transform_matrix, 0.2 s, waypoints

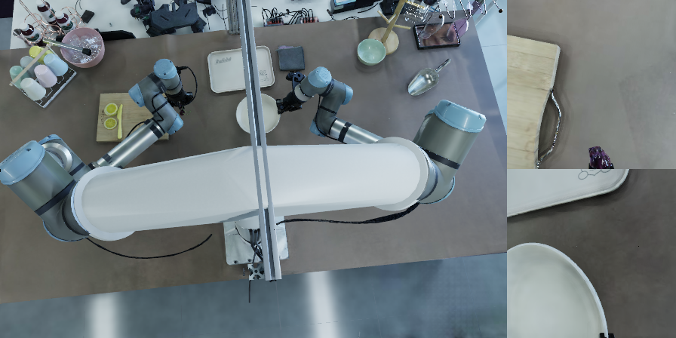R 494 -169 101, 0 45 -89, -2 -89 -45, 5. L 562 263 111, -1 0 -100, 13 -99 0, 12. Camera -192 6 1647, 27 -2 -96, -10 -99 -1
right matrix: 1.000 -0.017 0.002 0.494 -0.016 -0.891 0.453 -0.169 -0.006 -0.453 -0.892 0.101; gripper: 0.005
left matrix: 0.992 0.127 -0.007 0.562 0.127 -0.992 0.000 0.263 -0.007 0.000 -1.000 0.111; gripper: 0.012

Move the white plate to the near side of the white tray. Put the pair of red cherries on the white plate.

right matrix: 1.000 -0.018 0.001 0.525 -0.016 -0.892 0.452 -0.105 -0.007 -0.452 -0.892 0.075; gripper: 0.000
left matrix: 0.992 0.125 -0.007 0.532 0.125 -0.992 -0.002 0.179 -0.007 0.001 -1.000 0.109; gripper: 0.000
